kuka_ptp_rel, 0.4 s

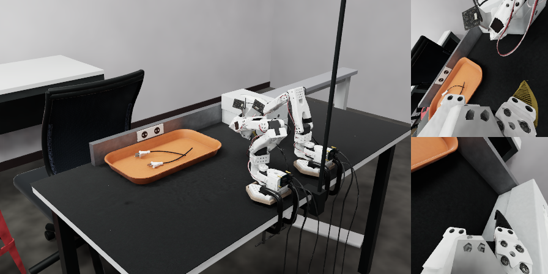R joints 4 22 17 -4 -43, 335 -141 63, 81 -5 -58, 37 -74 57, 35. L joints 24 -48 67 11 -128, 198 14 108, 78 -37 -51, -62 -55 -56, 67. Camera -653 949 636, 67 -62 -40, -68 -73 0

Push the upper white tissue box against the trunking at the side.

R: PTP_REL {A1 -1.34, A2 14.13, A3 -22.39, A4 8.28, A5 -16.73}
R: GRIP(42.3)
L: GRIP(66.4)
